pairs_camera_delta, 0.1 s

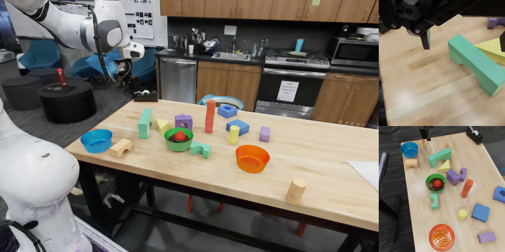R -253 -135 848, -3 71 70, 76 48 -44, 89. Camera 505, 2 -86 -50

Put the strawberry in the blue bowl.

position x=+11 y=+7 z=-1 rotation rx=-0.8 ry=-0.6 rz=-0.6 grip=-27
